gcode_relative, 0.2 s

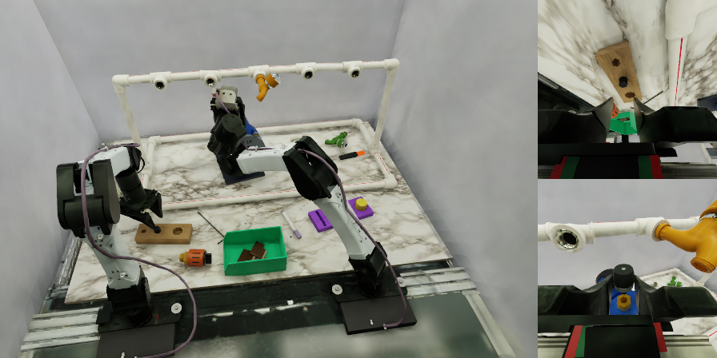R 496 10 315, 92 -30 26, -31 -95 0, 37. L 266 285 86, 0 -1 -100, 92 -39 1, 39. Camera -425 22 886, 71 -9 -70, -12 -99 0

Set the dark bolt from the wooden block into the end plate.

T1 G91 G1 X0.5 Y-1.8 Z-0.1 A0.2 B0.1 C-0.4 S0.0
T2 G91 G1 X0.6 Y-0.2 Z-0.4 A-0.1 B-0.3 C0.0 S40.0
